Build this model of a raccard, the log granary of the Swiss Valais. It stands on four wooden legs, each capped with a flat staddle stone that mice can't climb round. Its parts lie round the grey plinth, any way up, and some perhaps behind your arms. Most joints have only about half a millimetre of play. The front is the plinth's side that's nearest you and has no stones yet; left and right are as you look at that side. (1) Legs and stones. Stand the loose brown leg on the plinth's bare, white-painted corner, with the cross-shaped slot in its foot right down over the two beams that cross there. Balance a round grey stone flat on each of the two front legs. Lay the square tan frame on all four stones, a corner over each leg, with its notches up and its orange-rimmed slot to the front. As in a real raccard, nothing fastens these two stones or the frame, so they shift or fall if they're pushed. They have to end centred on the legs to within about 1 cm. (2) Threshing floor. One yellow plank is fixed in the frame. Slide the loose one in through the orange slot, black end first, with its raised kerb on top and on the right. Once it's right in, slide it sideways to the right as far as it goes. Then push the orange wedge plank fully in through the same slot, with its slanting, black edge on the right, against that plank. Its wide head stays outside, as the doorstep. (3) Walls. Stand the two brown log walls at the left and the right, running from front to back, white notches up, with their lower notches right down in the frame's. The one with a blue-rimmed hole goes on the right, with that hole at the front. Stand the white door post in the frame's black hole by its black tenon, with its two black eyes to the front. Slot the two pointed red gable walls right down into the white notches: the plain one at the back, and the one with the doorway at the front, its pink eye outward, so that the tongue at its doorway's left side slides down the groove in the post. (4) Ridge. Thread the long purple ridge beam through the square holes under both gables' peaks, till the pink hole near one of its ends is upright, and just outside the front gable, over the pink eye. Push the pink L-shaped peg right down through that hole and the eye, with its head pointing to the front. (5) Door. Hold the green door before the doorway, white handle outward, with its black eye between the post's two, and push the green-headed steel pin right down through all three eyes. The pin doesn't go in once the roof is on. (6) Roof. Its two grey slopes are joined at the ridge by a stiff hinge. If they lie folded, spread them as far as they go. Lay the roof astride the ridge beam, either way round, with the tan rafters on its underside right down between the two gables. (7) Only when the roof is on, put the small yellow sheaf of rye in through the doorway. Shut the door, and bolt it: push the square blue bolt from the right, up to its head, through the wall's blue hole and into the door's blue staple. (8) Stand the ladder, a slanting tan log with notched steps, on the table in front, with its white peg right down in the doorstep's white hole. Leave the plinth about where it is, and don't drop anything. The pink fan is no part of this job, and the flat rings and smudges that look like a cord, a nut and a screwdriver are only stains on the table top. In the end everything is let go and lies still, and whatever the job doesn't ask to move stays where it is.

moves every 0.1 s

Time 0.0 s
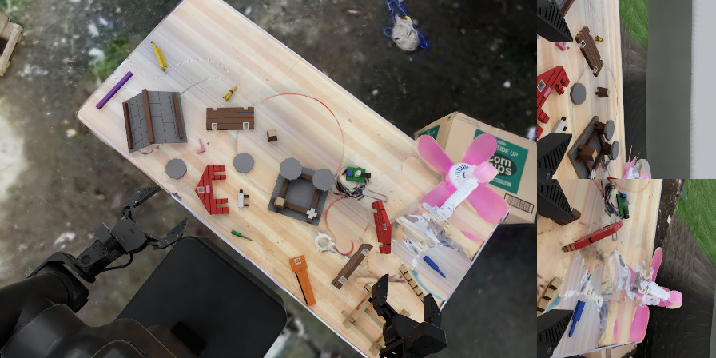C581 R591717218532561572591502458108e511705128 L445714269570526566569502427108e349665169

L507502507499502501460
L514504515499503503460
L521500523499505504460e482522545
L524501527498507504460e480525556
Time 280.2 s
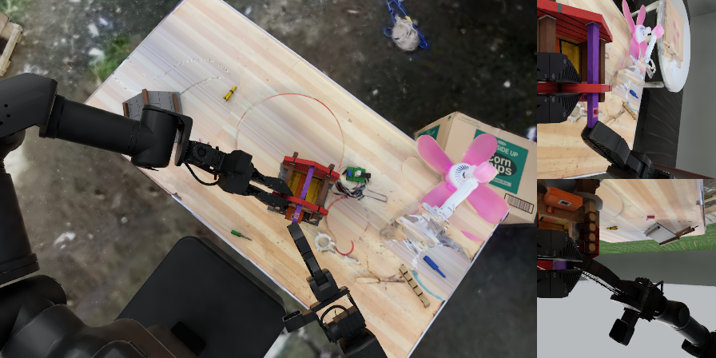C581 R517701251455500589500400500011e528696118 L516703267582551472467500405012e391627288

R503500508
R502500506
R502500506
R503500507
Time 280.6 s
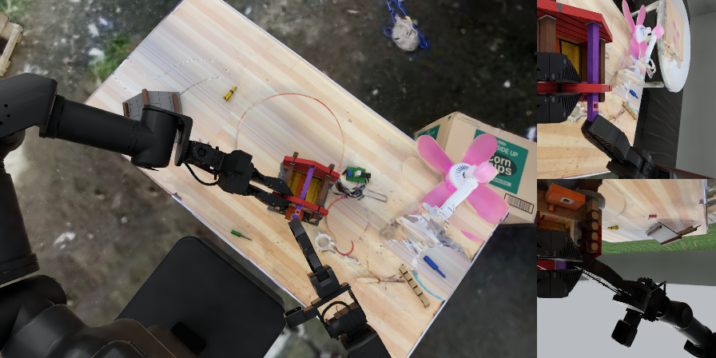C581 R518701254455500589500400500011e529696121 L516703267582551472467500405012e391627288

R503500507
R502500506
R502500506
R502500505
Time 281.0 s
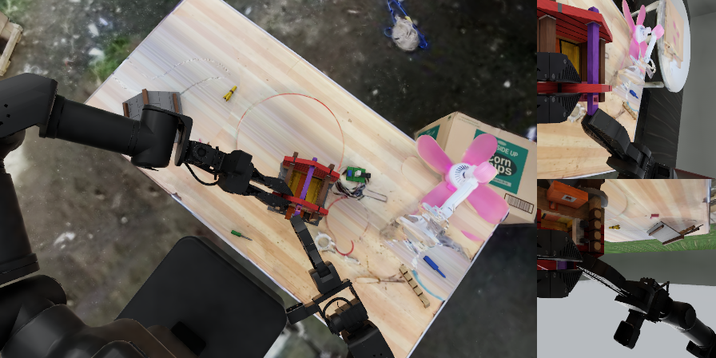C581 R519701256455500589500400500011e529696123 L516703267582551472467500405012e391627288

R501500503
R501500502
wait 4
R501500502
R501500502
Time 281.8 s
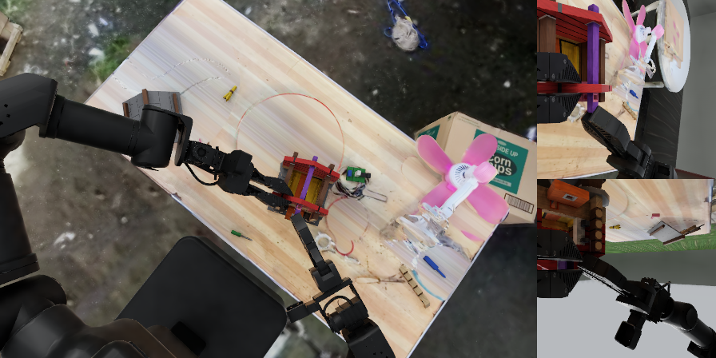C581 R519701257455500589500400500011e529696124 L516703267582551472467500405012e391627288

hold
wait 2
R500500500500501501514 L500500500500500500516
R500500500500501501513 L500500500500500500516
R500500499500500500511 L500499499500500499513
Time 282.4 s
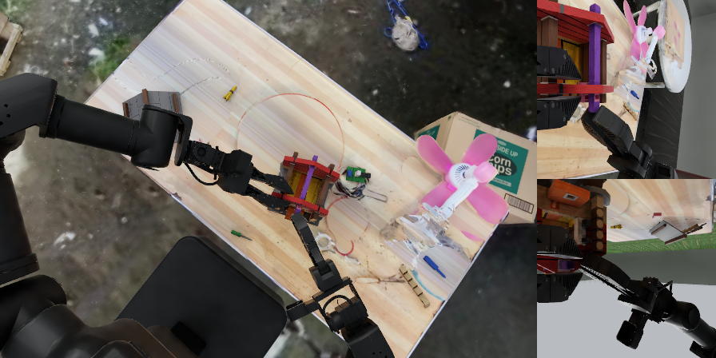C581 R519701257456500590501400500021e529697124 L516704267582551473468501405024e391627288

L501498498500501499505
L500499498
hold
L500499498
L500499498
L500499498
hold
R501500497 L499495499
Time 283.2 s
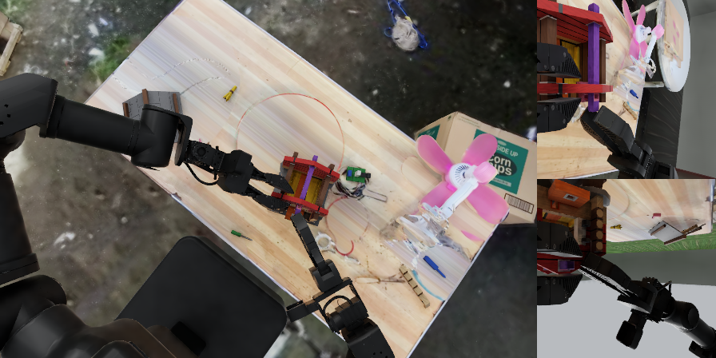C581 R519701257456500590500400500023e529697124 L516704267582551472467501406027e391627288

R502500494 L498491500
R505501489 L496483502
R506501485 L494478503
R509502481 L494478503
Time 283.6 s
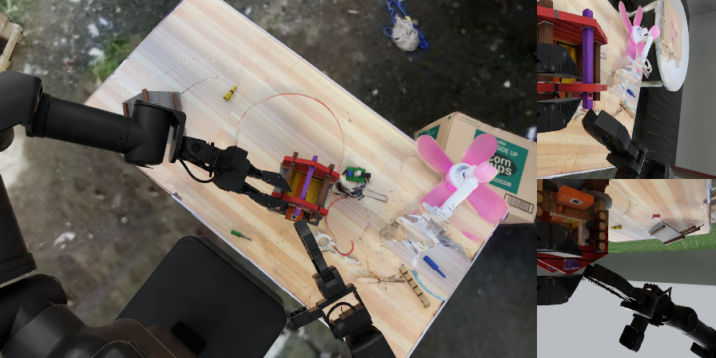C581 R522700252456499590500400499023e530695120 L513697267582550472467501406027e387625287

R510502478 L495481502
R503498479499500498500 L495482502
R495494480498500496500 L495482502
R482488489498500491500 L491486505502501501493
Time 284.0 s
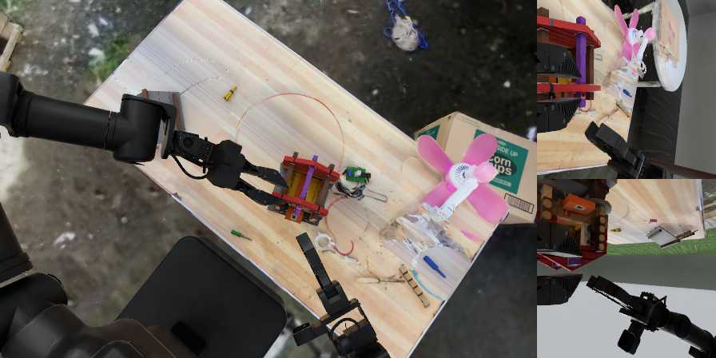C581 R522698244456503590495400501024e530692113 L511691268581551471466501406026e382622286

R472486497498500488500 L486491508503502503493
R470484500499500489500 L486492510503502503495
R471484501498500488500 L482502514506504505500
R470483501498500487500 L477511518509507508500
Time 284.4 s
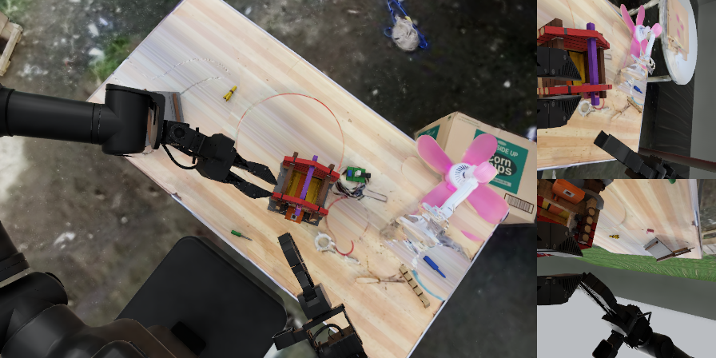C581 R510692245458515589476403505023e527692109 L503691272575559470460505408021e378620284

R473484501499500489500 L479512519508505507500
R472485501499500490500 L480511519508506507500
R469484502498499488500 L477515519510508510500
R475486501499499492500 L485510516508505507500
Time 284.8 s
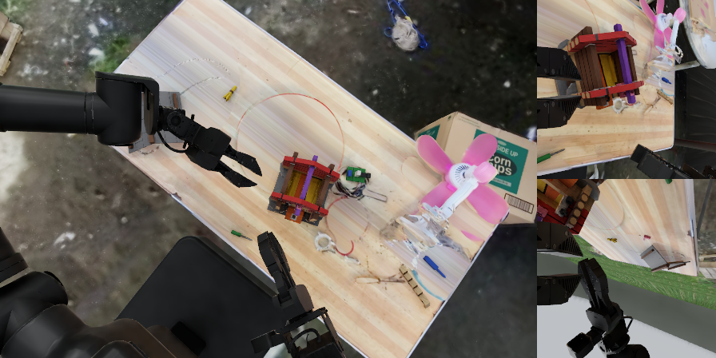C581 R500687245461524589461408507024e526692109 L494697279564571471450510414021e378617283

R481487501500499495500 L484509515508505507500
R482490502499500495500 L477514518511508511500
R487492501 L476514521512509512500
R494496500 L477514520512509511500
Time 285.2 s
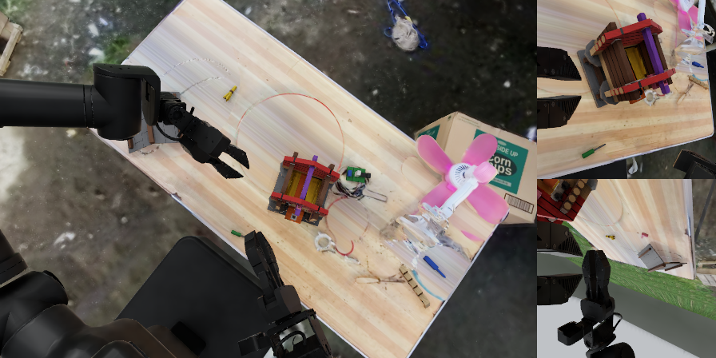C581 R494683245462527589456411508024e525693111 L485703286549584476438514423021e380613283

L477515520512509512500
L477515519512510512500
L477514520512510512500
L476515519512509512500
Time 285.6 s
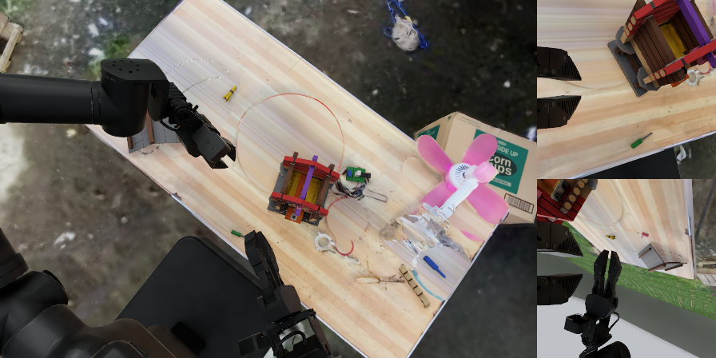C581 R494683245462526589456411507024e525693111 L475710294530594486425514436021e385608283

L476515519512509511500
L475516519512509512500
L475516518511510512500e517488498
L475516518511510512500
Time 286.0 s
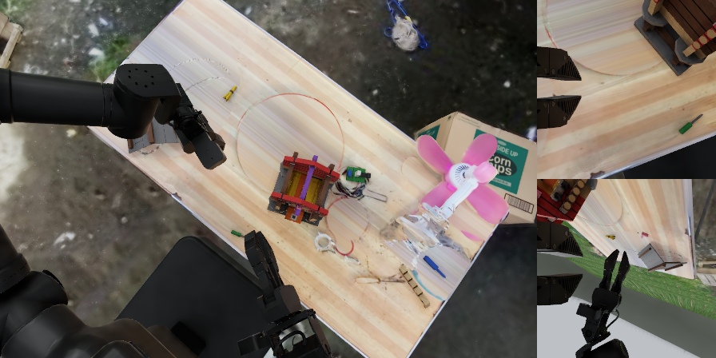C581 R494683245462526589456411508024e525693111 L466716301514599498415511448021e391605282

L483510513507505507500
L483510512506505506500
L478515517509507509500
L481513513507506508500
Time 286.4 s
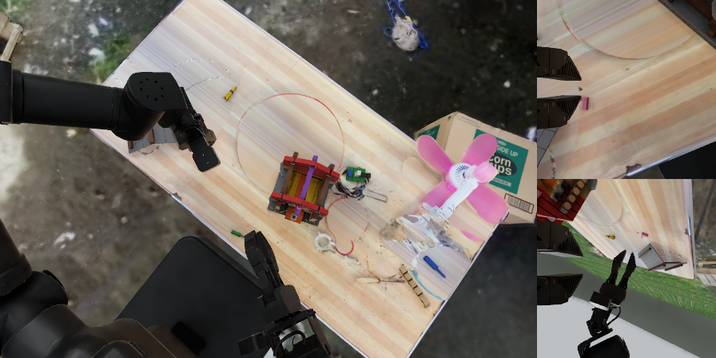C581 R494683245462526589456411508024e525693111 L457722308501599511409506459021e395603282

L484514509505505506500e502506503
L486514510505504505500e499509504
L488514506503503504500
L491510505503503503500
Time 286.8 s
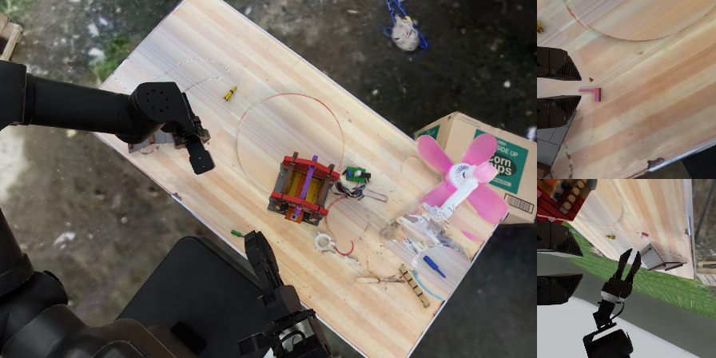C581 R494683245462526589456411508024e525693111 L451727312495598517407502464021e396605283

L493507505503502503500
L496508502
L499508501e495511504
L499508501e492513505
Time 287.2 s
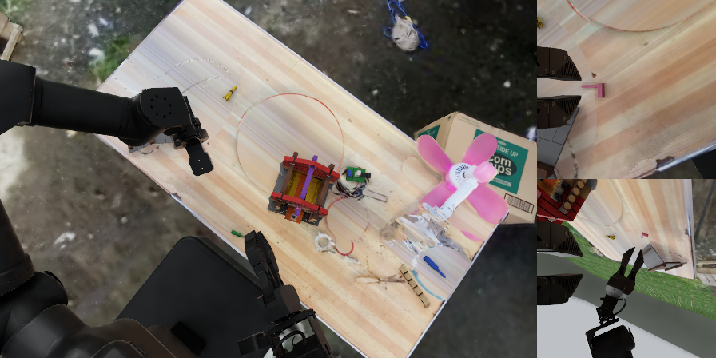C581 R494683245462526589456411508024e525693111 L449730313493598520406500466021e397607284

L501507500
L501507501
L500507502
L501504502
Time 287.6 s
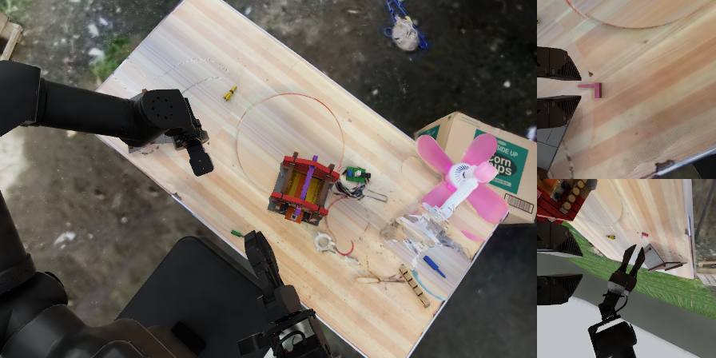C581 R494683245462526589456411508024e525693111 L449733314493598519406500466021e396610285

hold
Le496504501
Le496503501
hold
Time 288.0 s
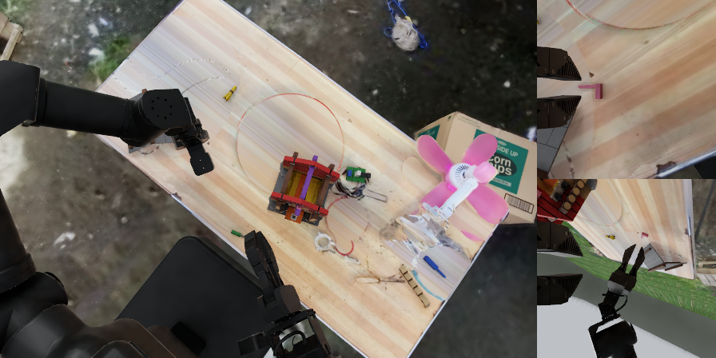C581 R494683245462526589456411508024e525693111 L449733314493598519406500466021e396611285

hold
hold
L500508505500499499500
L499517510
L498513508500499500500
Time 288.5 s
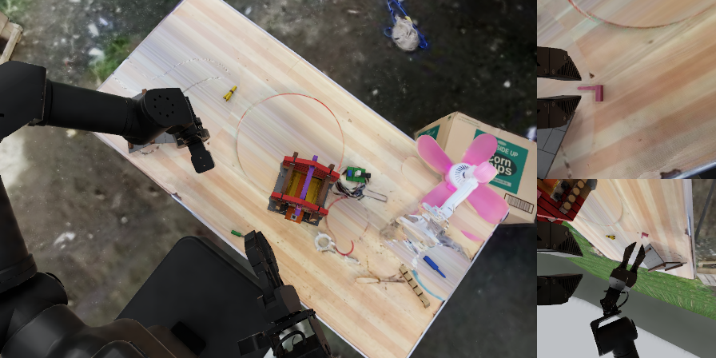C581 R494683245462526589456411508024e525693111 L449736316494598519406501465021e397613286

L499512504
L501513504500499500500
L499514503
L500511503
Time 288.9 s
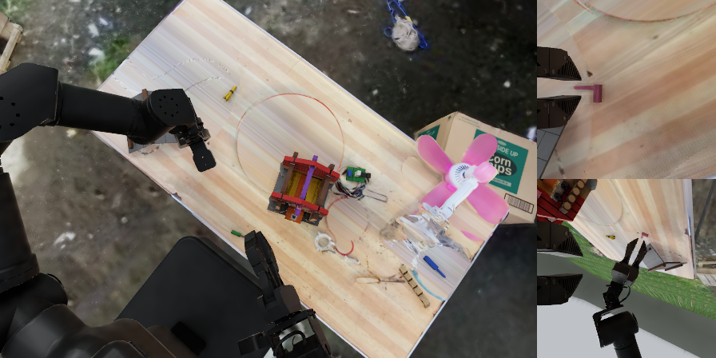C581 R494683245462526589456411508024e525693111 L448742318493598519407500463021e399617287

L501507502
L501506502
L502506502
L501507501
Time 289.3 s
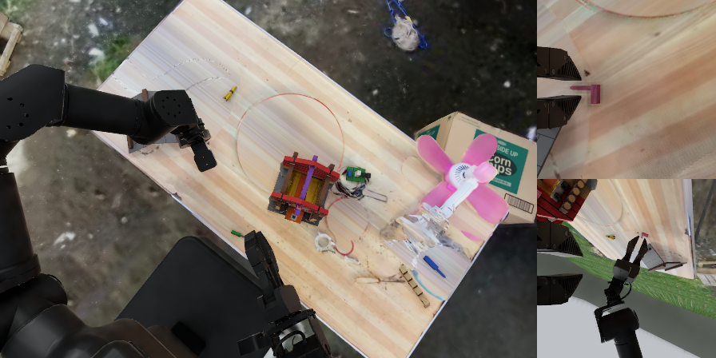C581 R494683245462526589456411508024e525693111 L448745318493598519407500463021e400619288

L501507501
L501505502
L501502501
hold
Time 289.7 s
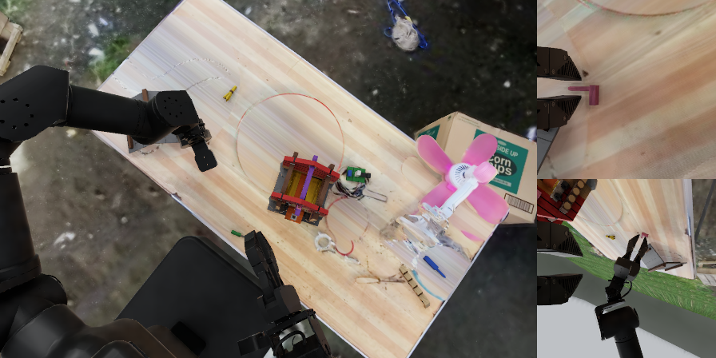C581 R494683245462526589456411508024e525693111 L448746319493598519407501463021e400620288

L500501500500500500479
L500501500500500500479
L500501500500500500487
L500500500500500500495
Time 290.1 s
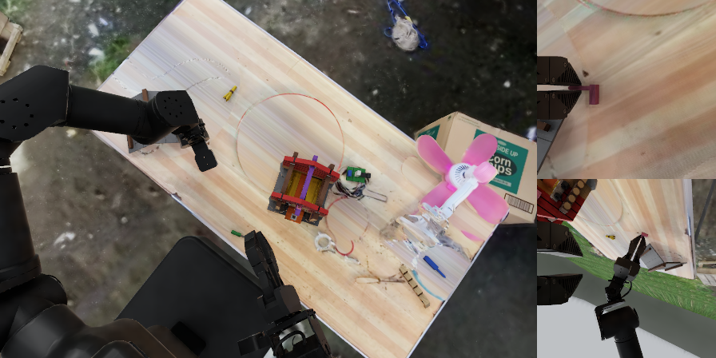C581 R494683245462526589456411508024e525693111 L448746319493598519407501463006e400619288

L500500500500500500495
L500501500500500500495
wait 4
L500490495500501500495
L500480490
L504471488499494497495
L506468487498486494495
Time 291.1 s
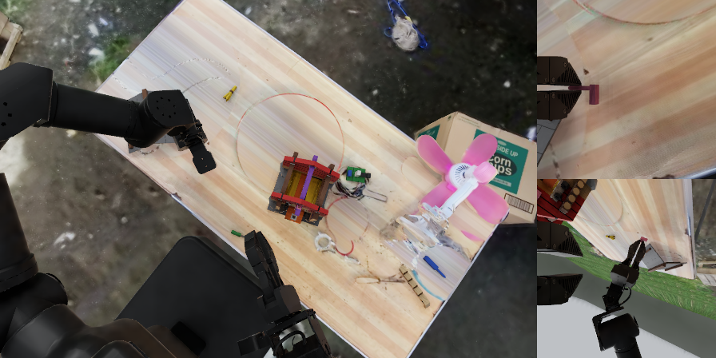C581 R494683245462526589456411508024e525693111 L449738314494598517410502457006e396615287

L509472488498484492495
L510478489498484491495
L509483490499484490495
L508484492499485489495
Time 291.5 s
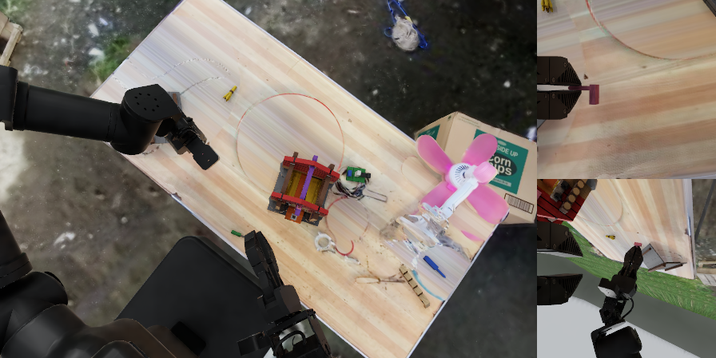C581 R494683245462526589456411508024e525693111 L451730310503599514424511436006e386614285

L507485492499485489495
L507485493499485489495
L508485492498486489495
L507485493498485489495e477506493
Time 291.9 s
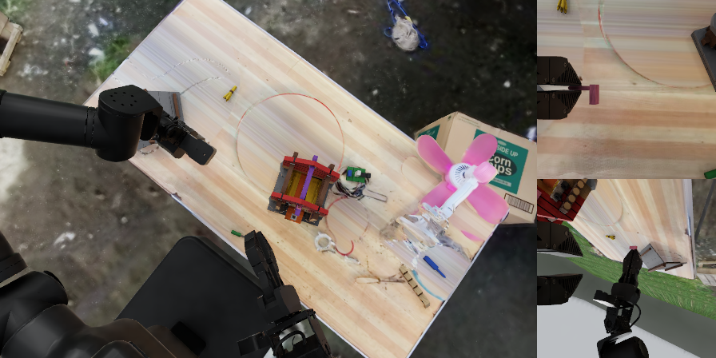C581 R494683245462526589456411508024e525693111 L453726307514598513440518422006e376617283

L507485493498485489495e478507493
L507485492497486490495
L508484490495485491495
L509483490495485491495
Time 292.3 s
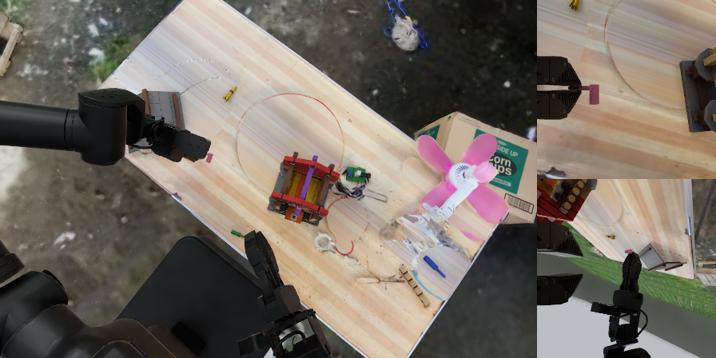C581 R494683245462526589456411508024e525693111 L456720302525596511466520408006e368621280

L510483488494486493495
L510484485491486495495
L511483484490487498495
L509485484490488501495
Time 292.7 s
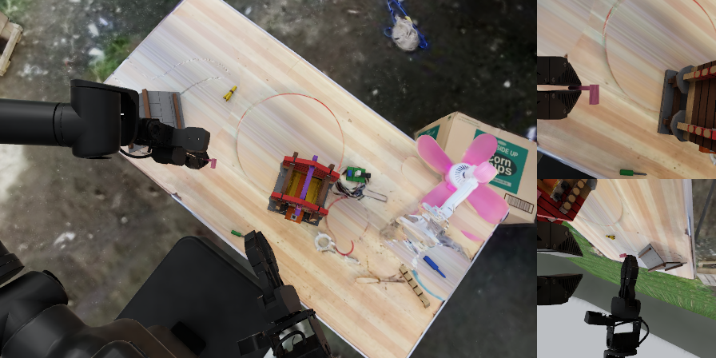C581 R494683245462526589456411508024e525693111 L459714294529596502487507401006e368620280

L511485483490489505495
L511485482489489507495
L512484482490489507495
L511485482490489507495
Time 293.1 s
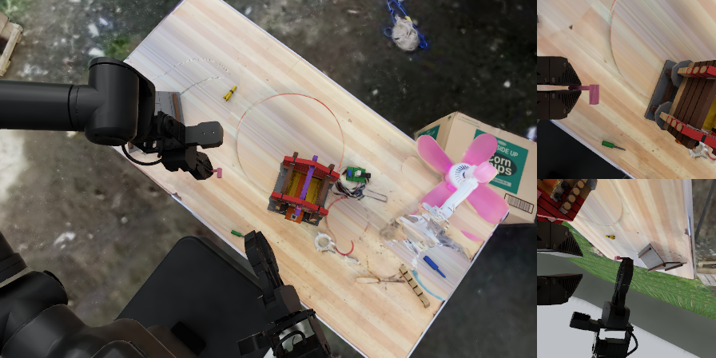C581 R494683245462526589456411508024e525694111 L464708284520597489504488401006e379613282

R497502507 L511485481492488506495
R495504514 L511484482493486505495
R492505522 L510483483494485502495
R490505525 L509483486497486500495
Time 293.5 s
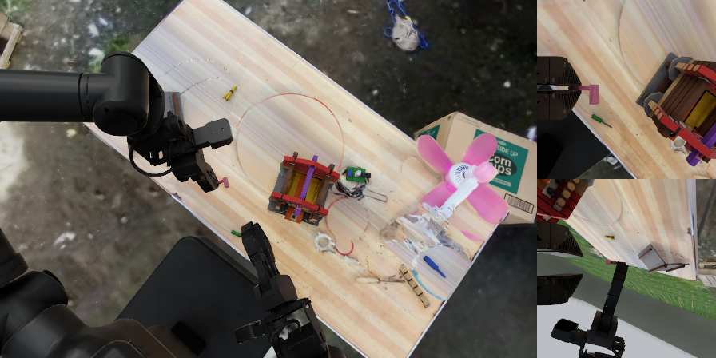C581 R492686251462527589456411508024e524697117 L469701275518597482525477406006e385607282

R491503519 L506488490498490500495
R493502515 L504491492499493500495
R495503515 L503493493499494499495
R495502513 L503493494500496499495
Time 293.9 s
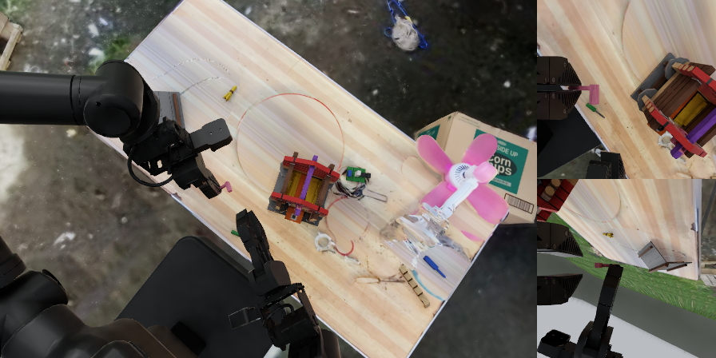C581 R489687257462527589456411508024e523699123 L470697271521596481534475409006e383604280

R496502510 L502494495500496500495
R498501508 L502496497
R498501507
R498501507
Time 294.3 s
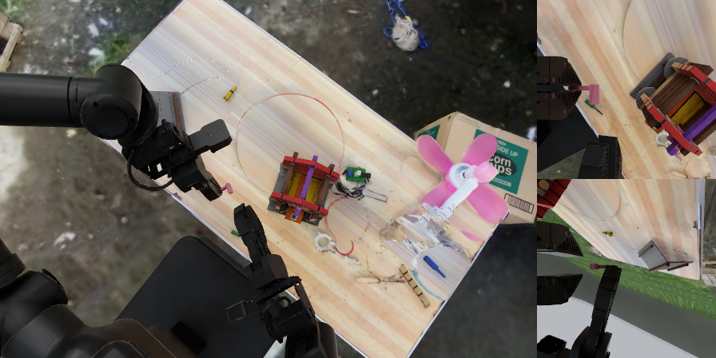C581 R487688261462526589456411508024e522701127 L471696270522596482537475411006e383603280

R498502507
R498502507
R498501506
R499500503
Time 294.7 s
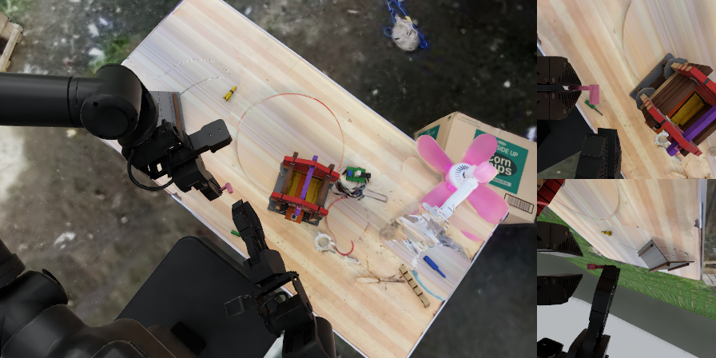C581 R486688263462526589456411508024e522701129 L471696270522596482537475411006e383603280

hold
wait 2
R498502510501500500500
R494504518
R494502513
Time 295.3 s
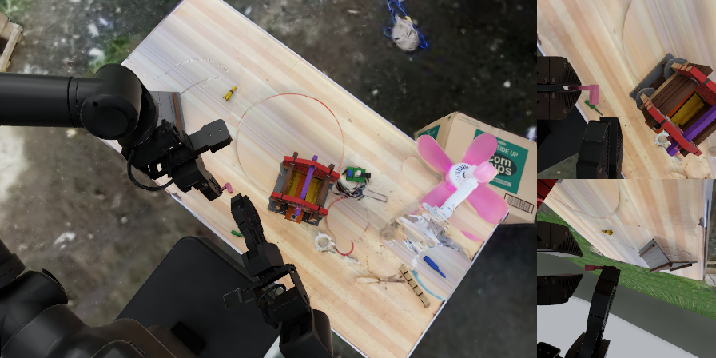C581 R485690267462526589456411507024e520702133 L471696270522596482537475411006e383603280

R495501511
R495503513
R494502513
R495501510501501500500
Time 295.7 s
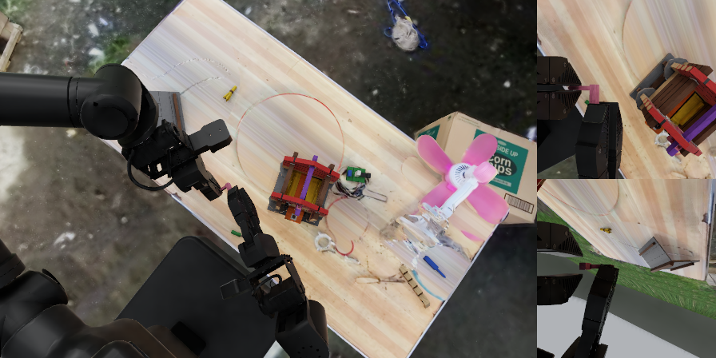C581 R483691272462526589456411507024e519703137 L471696270522596482537475411006e383603280

R497501507
R496502506e505499504
R497502506e507498505
R497502506
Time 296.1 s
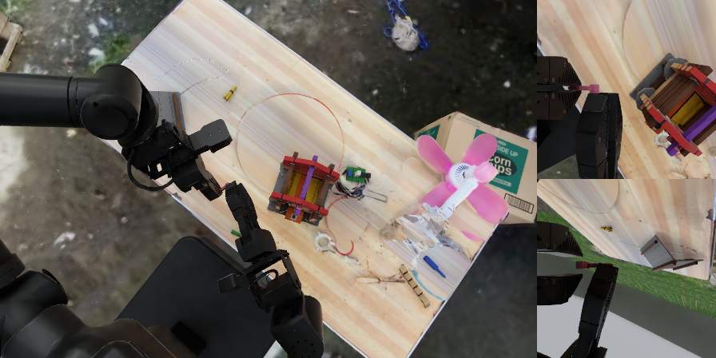C581 R482691274463525589456411507024e520703139 L471696270522596482537475411006e383603280

R497502506
R498501505
R499500502
hold
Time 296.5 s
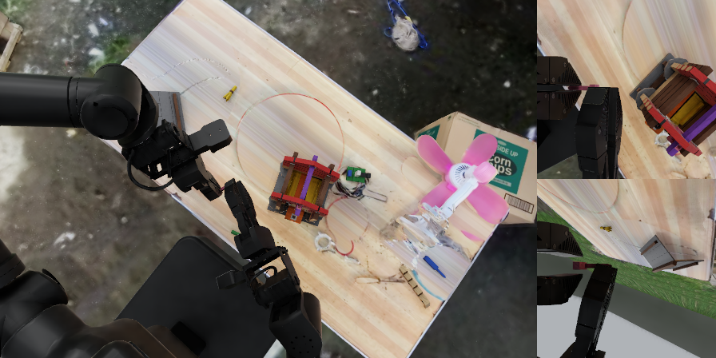C581 R481692276463525589456411507024e519703140 L471696270522596482537475411006e383603280

R500499500500500500476
R500499500500500500476
R500499501500499500485
R500500501500500500491
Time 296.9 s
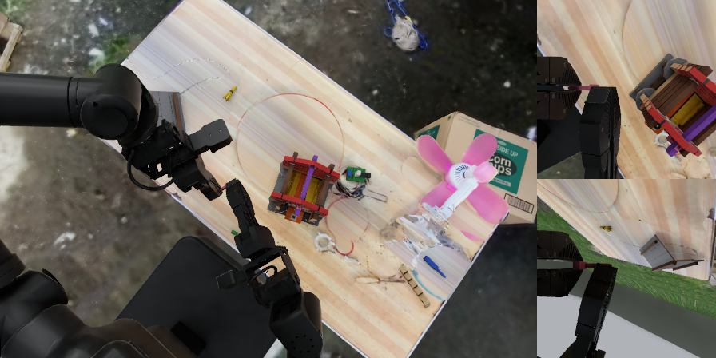C581 R481692276463525589456411507009e520703140 L471696270522596482537475411005e383603280

R500500500500500500491
R500500500500500500491
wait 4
L499500499499499500517
L499500499499499500517
L500500500500500499514
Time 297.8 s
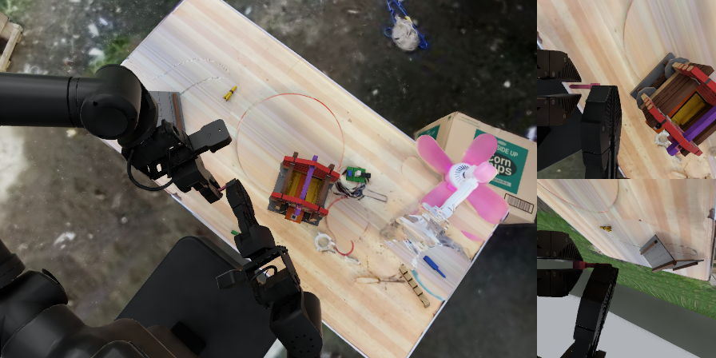C581 R481692276463525589456411507009e520703140 L471696269522596482538474411018e383603280

L500500501500500499506
hold
L501499502
L501499502
L501499502
L501499502
L501499502
L499497502
